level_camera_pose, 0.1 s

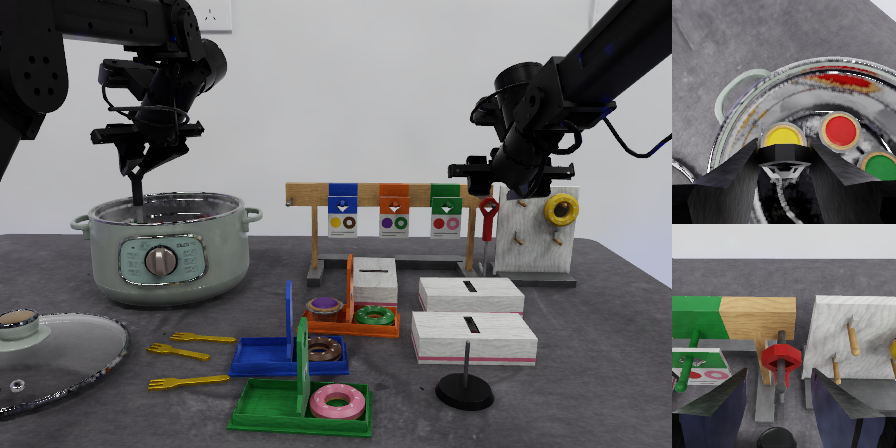R 246 149 752, 2 58 81, 100 2 -4, 39. L -300 106 743, -56 71 42, 60 0 80, 30. Camera 309, 0 25 97, 100 0 0
R561537438502558581600502496039 L425527436444571542560500580030

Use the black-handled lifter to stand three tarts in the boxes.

R559535432505553585600501494042 L429520434444570545563501578000
